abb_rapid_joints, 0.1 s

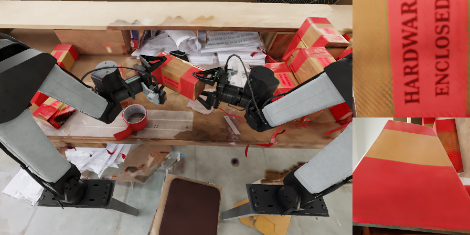R joints 25 98 26 69 -42 90, 308 -46 164, 39 92 -3, -4 -2 -100, 78. L joints -23 102 30 71 29 91, 362 64 169, 61 -80 -1, 0 1 -100, 97. Camera -82 1 553, 56 3 -83, 3 -100 -1
T_ROB_R: MoveAbsJ [24.6,98.1,26.5,68.8,-42.3,89.6], vmax, fine, tool0;
T_ROB_R: g_MoveTo 78.2;
T_ROB_L: MoveAbsJ [-23.4,101.9,30.4,71.0,29.3,90.6], vmax, fine, tool0;
T_ROB_L: g_MoveTo 96.9;

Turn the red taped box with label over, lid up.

T_ROB_R: MoveAbsJ [24.6,98.3,26.4,70.9,-42.3,89.7], vmax, fine, tool0;
T_ROB_R: g_MoveTo 37.6;
T_ROB_L: MoveAbsJ [-22.4,100.5,28.4,71.2,30.3,90.0], vmax, fine, tool0;
T_ROB_L: g_MoveTo 97.9;
